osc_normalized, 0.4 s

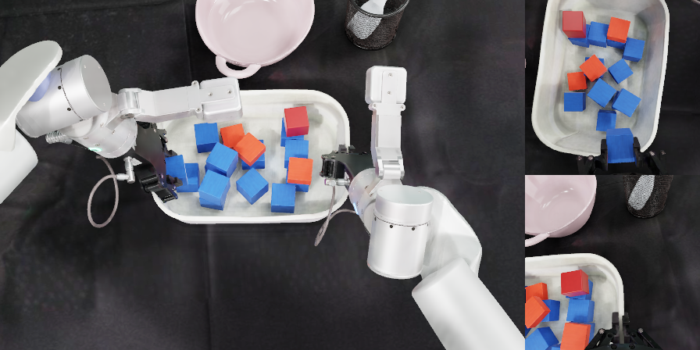R 505 -114 64, 65 8 -76, -4 -99 -15, 4. L 480 116 111, 5 -34 -94, -99 -14 0, 29. Camera 91 22 1110, 35 -2 -94, -6 -100 0

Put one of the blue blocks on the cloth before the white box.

[0.000, 0.000, 0.000, 0.000, 0.000, 0.000, 1.00, -0.279, 0.229, -0.003, -0.004, -0.007, -0.071, 1.00]
